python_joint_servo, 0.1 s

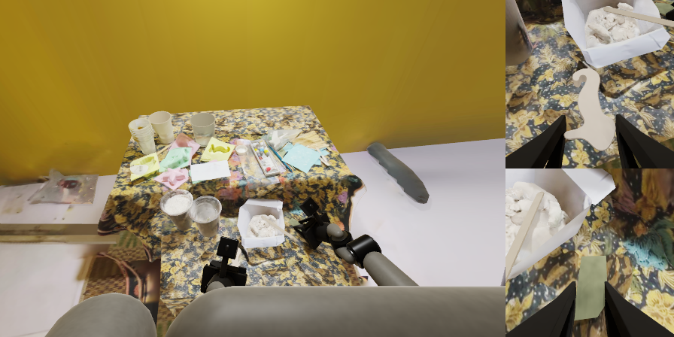R joints 10 22 -16 -86 -6 9 -29, 499 -94 22, 56 56 -62, 71 -71 0, 23. L joints 54 28 -10 -140 -3 32 0, 336 110 91, 73 -19 -65, -24 -97 1, 41. Torso joints 218. Base. Camera 61 61 740, 70 0 -71, 0 -100 0
right.servo_j([0.177, 0.385, -0.286, -1.500, -0.096, 0.154, -0.502])
right.gripper.move(0.023)
left.servo_j([0.934, 0.485, -0.167, -2.447, -0.046, 0.552, 0.004])
left.gripper.move(0.041)
torso.move(0.218)
base.move(0.000, 0.000, 0.000)

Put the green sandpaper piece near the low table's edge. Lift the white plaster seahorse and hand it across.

right.servo_j([0.200, 0.442, -0.286, -1.547, -0.079, 0.154, -0.518])
right.gripper.move(0.012)
left.servo_j([0.888, 0.570, -0.155, -2.466, -0.030, 0.559, -0.087])
left.gripper.move(0.025)
base.move(0.000, 0.000, -0.001)
